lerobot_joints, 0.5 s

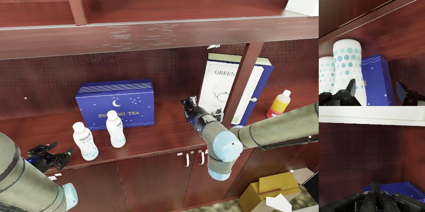R joints 126 -53 108 -223 -119 -81, 587 28 233, 97 10 -20, -20 2 -98, 0. L joints 110 -54 132 -228 -131 30, 534 551 116, 84 -38 -38, 46 88 15, 73. Camera 49 247 688, 75 -15 -64, -19 -98 1
{"right_j1.pos": 125.9, "right_j2.pos": -52.9, "right_j3.pos": 108.4, "right_j4.pos": -223.3, "right_j5.pos": -119.2, "right_j6.pos": -80.9, "right_grip.pos": 0, "left_j1.pos": 110.1, "left_j2.pos": -53.8, "left_j3.pos": 132.1, "left_j4.pos": -228.5, "left_j5.pos": -130.6, "left_j6.pos": 30.2, "left_grip.pos": 83}

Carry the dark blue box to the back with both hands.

{"right_j1.pos": 126.4, "right_j2.pos": -34.0, "right_j3.pos": 81.1, "right_j4.pos": -223.1, "right_j5.pos": -121.3, "right_j6.pos": -101.3, "right_grip.pos": 0, "left_j1.pos": 110.0, "left_j2.pos": -54.9, "left_j3.pos": 107.5, "left_j4.pos": -190.2, "left_j5.pos": -138.5, "left_j6.pos": 53.2, "left_grip.pos": 12}
